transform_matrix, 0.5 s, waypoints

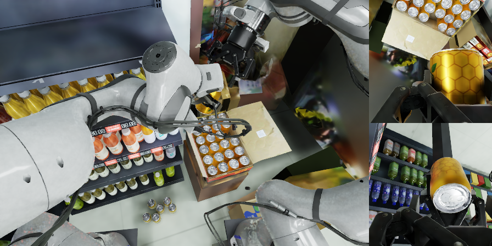R 437 -151 -51, -45 51 -73, -75 -66 1, 89. L 402 -118 -116, 35 -39 -85, 74 67 0, 66. Camera -21 -4 410, 55 -5 -84, -8 -100 0
right matrix: 0.476 -0.753 -0.454 0.437 -0.556 -0.658 0.508 -0.151 -0.681 0.011 -0.732 -0.051; gripper: 0.089
left matrix: -0.573 0.740 0.353 0.402 0.626 0.673 -0.394 -0.118 -0.529 -0.005 -0.848 -0.116; gripper: 0.066

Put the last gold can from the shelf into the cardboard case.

right matrix: 0.491 -0.741 -0.458 0.434 -0.535 -0.671 0.512 -0.155 -0.687 -0.006 -0.726 -0.046
left matrix: -0.572 0.740 0.354 0.400 0.628 0.673 -0.391 -0.115 -0.528 -0.001 -0.850 -0.115; gripper: 0.026
